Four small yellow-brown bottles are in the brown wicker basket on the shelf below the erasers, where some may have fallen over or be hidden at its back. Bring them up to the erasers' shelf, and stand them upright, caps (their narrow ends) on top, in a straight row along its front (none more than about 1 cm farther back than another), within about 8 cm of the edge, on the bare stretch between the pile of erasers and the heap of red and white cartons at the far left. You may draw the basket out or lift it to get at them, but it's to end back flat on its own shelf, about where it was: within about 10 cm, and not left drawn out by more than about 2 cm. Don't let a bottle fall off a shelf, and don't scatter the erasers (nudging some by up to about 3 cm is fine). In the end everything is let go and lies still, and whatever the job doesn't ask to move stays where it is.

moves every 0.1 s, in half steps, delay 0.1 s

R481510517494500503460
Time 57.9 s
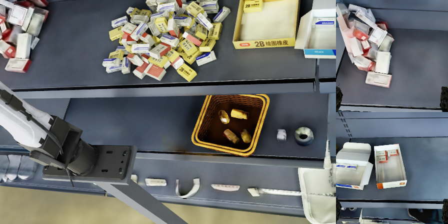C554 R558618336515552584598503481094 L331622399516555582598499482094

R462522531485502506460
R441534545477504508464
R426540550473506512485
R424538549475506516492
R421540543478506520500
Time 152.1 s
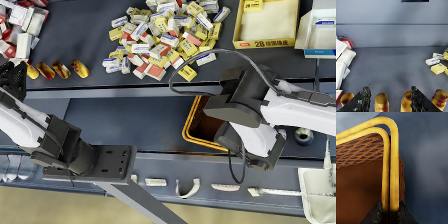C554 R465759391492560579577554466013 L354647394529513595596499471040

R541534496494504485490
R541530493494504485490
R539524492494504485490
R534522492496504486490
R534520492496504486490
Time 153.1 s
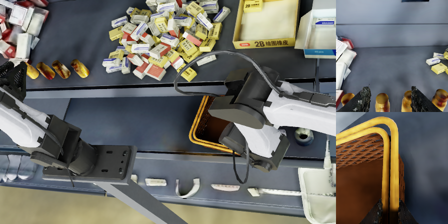C554 R468763391495562578579551465013 L354647395529513595596499471040

R514504496499504493490
R509504496
R507504495
R506504497
R506504497
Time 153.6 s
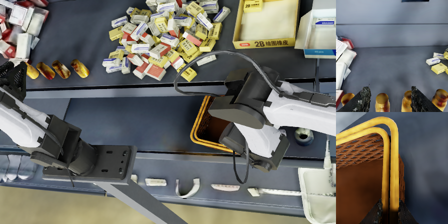C554 R469763391497562578579549464013 L354647395529513595596499471040

R506504497
R505504496
R505504496
R502502497
hold
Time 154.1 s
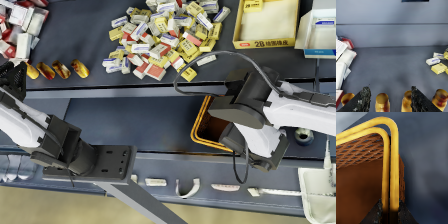C554 R469763391498562579579549464013 L354647395529513595596499471040

hold
R504502497
R504502497
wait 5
R503502499500498500540
R503502499498498499540
R501502498497498501540
R497502498499496502515
R495500497498496503509
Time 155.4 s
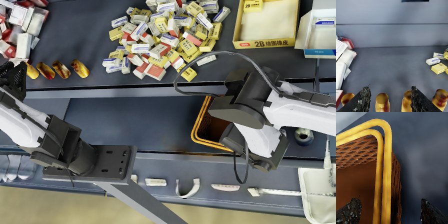C554 R470763391500562578580548463060 L354647395529513595596499471040

R494500499
R491500500
R487498502
R487498502502498505500
R475484504
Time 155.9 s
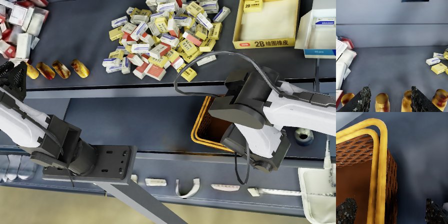C554 R471763390500563578580547463065 L354647395529513595596499471040

R464472503
R466462490
R471452477
R470434458
R467422448503502506500
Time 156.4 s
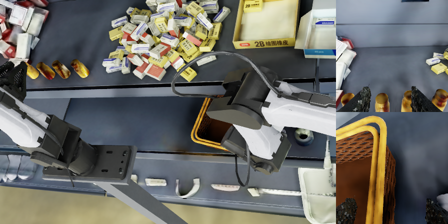C554 R471762387499564577582545464065 L354647395529513595596499471040

R471410441505506507500
R476406436507508508500
R483426461508510507500
R489450487508512507500
R494470506507512504500
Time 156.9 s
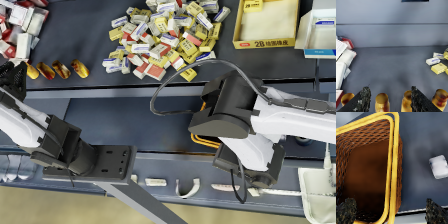C554 R467751374495564576582547466065 L354647395529513595596499471040

R500476509506510501500
R500476509506510501500
R500476509504508500500
R497476510504508500500
R493480508503504502500
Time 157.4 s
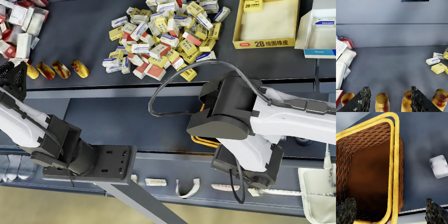C554 R468749374497563577580547464065 L354647395529513595596499471040

R494488503
hold
hold
hold
hold
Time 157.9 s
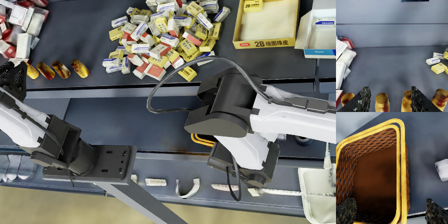C554 R467747375497562578579549464065 L354647395529513595596499471040

hold
hold
hold
hold
hold
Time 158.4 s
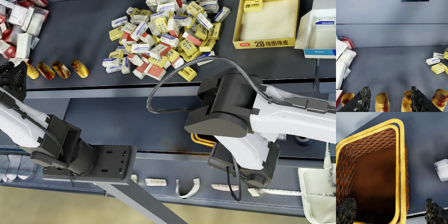C554 R467747375498562578579549464065 L354647395529513595596499471040

hold
hold
hold
hold
hold
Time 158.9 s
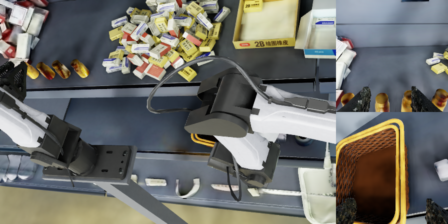C554 R467747375498562578579549464065 L354647395529513595596499471040

done
